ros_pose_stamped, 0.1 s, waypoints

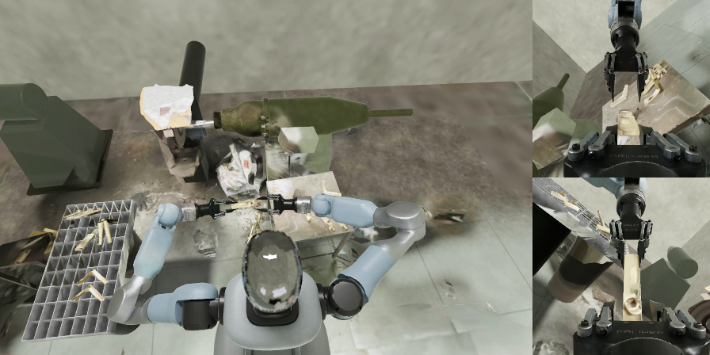R 468 36 200, 20 95 -24, 77 0 64, 45. L 459 135 212, 28 -90 -34, -77 1 -64, 27. Camera -150 13 1352, 55 -2 -83, -5 -100 -1
right_pose: {position: {x: 0.4685, y: 0.0360, z: 0.1996}, orientation: {x: -0.397, y: -0.679, z: -0.586, w: 0.195}}
right_gripper: {position: 0.0453}
left_pose: {position: {x: 0.4592, y: 0.1352, z: 0.2122}, orientation: {x: 0.434, y: -0.695, z: 0.554, w: 0.146}}
left_gripper: {position: 0.0268}

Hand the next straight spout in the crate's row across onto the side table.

right_pose: {position: {x: 0.4716, y: 0.0561, z: 0.1966}, orientation: {x: -0.395, y: -0.680, z: -0.586, w: 0.197}}
right_gripper: {position: 0.0460}
left_pose: {position: {x: 0.4588, y: 0.1353, z: 0.2123}, orientation: {x: 0.433, y: -0.696, z: 0.554, w: 0.147}}
left_gripper: {position: 0.0001}
